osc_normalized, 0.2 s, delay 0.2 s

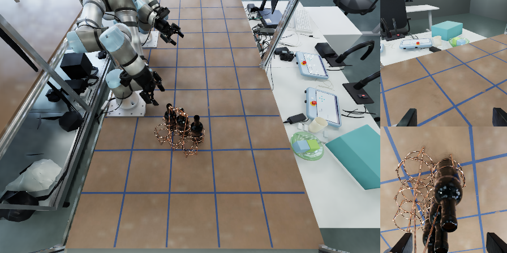R 290 -573 303, 39 -10 -91, 23 97 -1, 88. L 366 -99 289, 79 -45 -43, -50 -87 0, 88. Camera 441 -1060 896, -1 49 -87, 100 0 -1

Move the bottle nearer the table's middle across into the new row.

done
